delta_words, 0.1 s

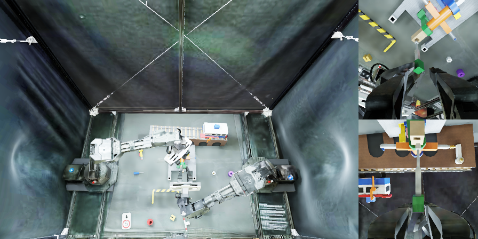R 29 1033 227, -3 26 97, -99 -10 0, 15. L 12 994 255, 7 99 -16, 67 7 74, 28. Camera 1228, 0 90 44, 100 0 0

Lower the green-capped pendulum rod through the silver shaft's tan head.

R down 5 away 1 tipaway 0 close 15 L left 1 up 1 tipaway 0 open 1
